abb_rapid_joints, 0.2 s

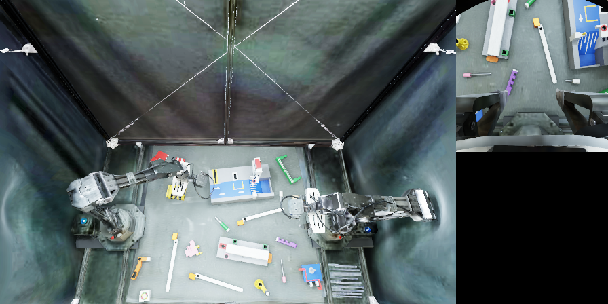R joints 0 -44 32 -1 83 1, -1 -271 254, 2 29 -96, 100 0 2, 62. L joints 32 2 29 0 59 40, 173 204 74, -1 1 -100, 99 -15 -1, 48. Camera -204 28 1219, 43 -3 -90, -1 -100 3
T_ROB_R: MoveAbsJ [0.3,-43.6,32.3,-0.7,82.9,1.0], vmax, fine, tool0;
T_ROB_R: g_MoveTo 61.6;
T_ROB_L: MoveAbsJ [32.1,2.3,29.1,0.5,59.3,39.6], vmax, fine, tool0;
T_ROB_L: g_MoveTo 48.5;

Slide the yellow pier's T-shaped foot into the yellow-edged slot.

T_ROB_L: MoveAbsJ [32.1,3.2,29.9,0.6,57.6,39.6], vmax, fine, tool0;
T_ROB_L: g_MoveTo 47.5;
